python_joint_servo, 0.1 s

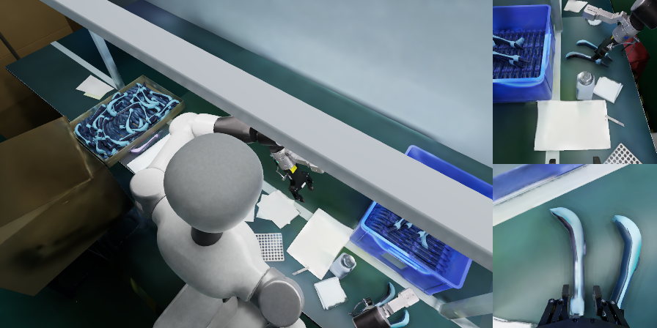R joints -66 45 48 -124 92 43 -34, 240 -511 50, 44 -21 -87, -46 -89 -2, 31. L joints -85 23 68 -102 -52 68 -40, 354 -111 302, 3 -62 -79, -100 2 -5, 49. Camera -134 -224 1165, 44 34 -83, 61 -80 0
right.servo_j([-1.150, 0.782, 0.834, -2.158, 1.613, 0.744, -0.593])
right.gripper.move(0.031)
left.servo_j([-1.484, 0.405, 1.195, -1.772, -0.911, 1.187, -0.701])
left.gripper.move(0.049)

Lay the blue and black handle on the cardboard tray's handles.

right.servo_j([-1.132, 0.799, 0.796, -2.147, 1.601, 0.721, -0.605])
left.gripper.move(0.050)
